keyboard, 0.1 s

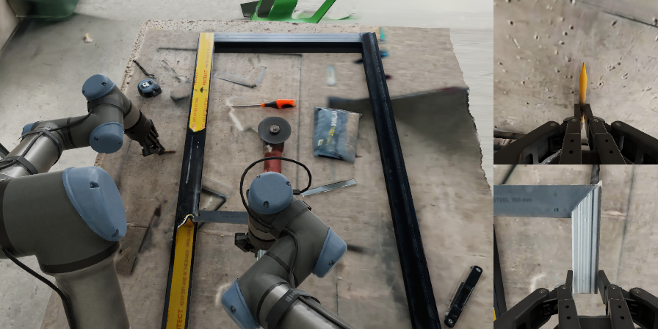R 41 899 332, 0 100 2, 100 0 -2, 32. L -266 993 692, 32 95 5, -14 0 99, 7. Camera 1014, 0 84 54, 100 0 0

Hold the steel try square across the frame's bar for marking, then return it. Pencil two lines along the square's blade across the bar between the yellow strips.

R> d8 f21 s14 x32 L> r2 w1 x7
